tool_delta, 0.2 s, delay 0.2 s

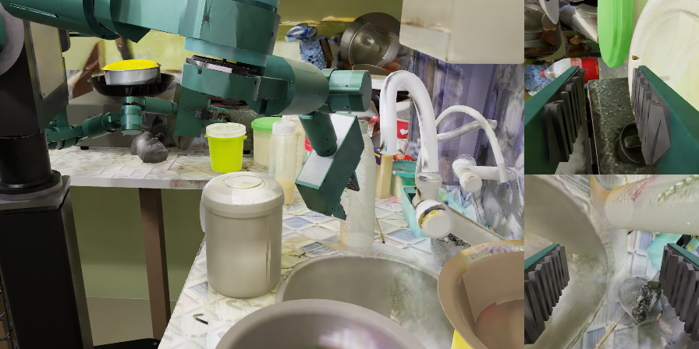R 158 338 783, 33 78 53, 46 -63 63, 56. L -123 321 1409, 81 25 53, -20 97 -14, 28. Camera 503, 0 35 94, 100 0 0

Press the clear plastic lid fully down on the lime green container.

R500500500500500500499 L499503502500500501499
